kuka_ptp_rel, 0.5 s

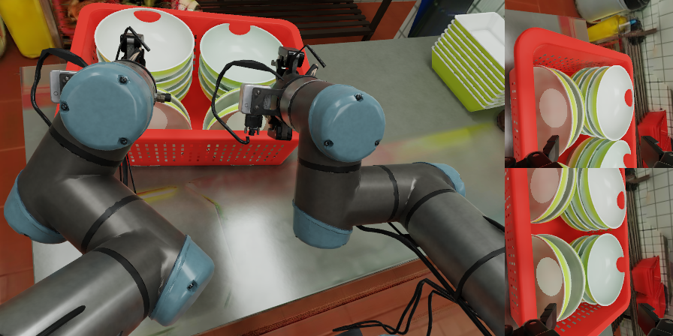R joints 81 -110 135 -166 -93 95, 494 -258 318, 76 -17 -63, 60 -18 78, 87. L joints 34 -90 116 -157 -58 60, 549 -24 316, 74 -16 -65, 62 -17 76, 87. Camera 88 16 775, 46 -33 -83, -32 -93 19

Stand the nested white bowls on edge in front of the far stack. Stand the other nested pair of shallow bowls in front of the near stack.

END
